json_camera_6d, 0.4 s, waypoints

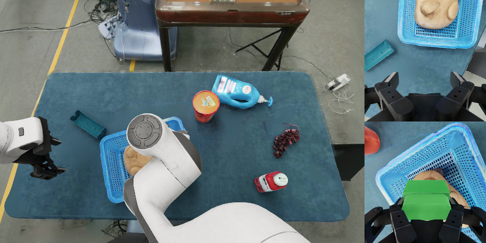R -67 89 687, 1 22 98, -19 96 -21, 59. L -379 108 602, 15 33 93, 38 85 -36, 85. Camera 859, -2 -39 -92
{"right": {"position": [-0.067, 0.089, 0.687], "rotation": [0.981, 0.185, -0.053, -0.192, 0.958, -0.211], "gripper": 0.059}, "left": {"position": [-0.379, 0.108, 0.602], "rotation": [0.911, -0.413, -0.001, 0.384, 0.849, -0.363], "gripper": 0.085}}

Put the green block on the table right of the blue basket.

{"right": {"position": [0.115, 0.102, 0.690], "rotation": [0.979, 0.205, -0.009, -0.194, 0.910, -0.365], "gripper": 0.019}, "left": {"position": [-0.379, 0.108, 0.602], "rotation": [0.911, -0.412, -0.001, 0.384, 0.849, -0.364], "gripper": 0.085}}
